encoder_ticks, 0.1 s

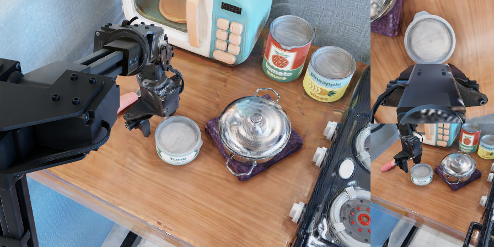R joints 17 20 14 2 54 120, 328 99 33, 1 0 -100, -97 26 -1, 39. Camera 27 -126 582, 48 28 -83, 50 -86 0
2239,2275,2212,2071,2658,3418,39

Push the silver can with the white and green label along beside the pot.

2204,2254,2262,2072,2637,3377,38
